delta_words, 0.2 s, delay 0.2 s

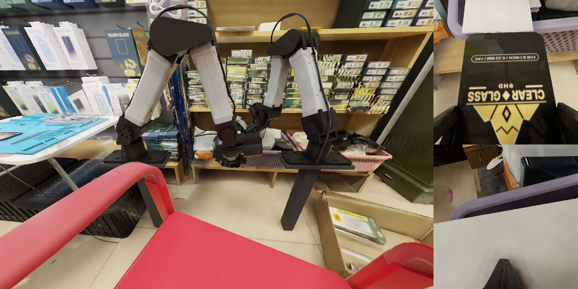R 96 362 668, -72 67 19, 30 5 95, 0. L 62 352 513, 13 66 74, 99 -1 -16, 75. Camera 669, 0 50 87, 100 1 0

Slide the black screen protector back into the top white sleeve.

R right 13 down 21 near 16 tipnear 4 cw 1 tipright 5 L left 6 down 7 away 2 tipleft 1 close 10
